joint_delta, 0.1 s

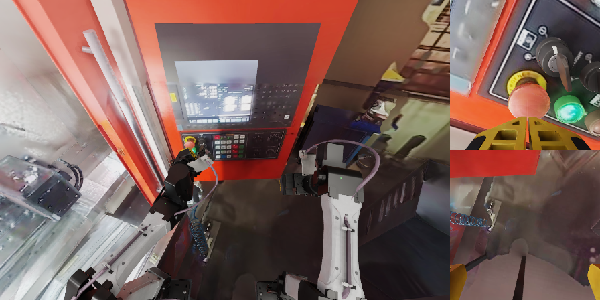R joints -12 76 97 -83 -7 -12, 276 -262 1363, 48 3 -88, 4 -100 -1, 94. L joints -25 68 52 14 -28 61, 392 132 1402, 100 6 -3, 0 -47 -88, 0. Camera -69 -20 1936, 66 2 -75, 2 -100 -1

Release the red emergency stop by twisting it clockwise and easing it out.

L512518511509510496542
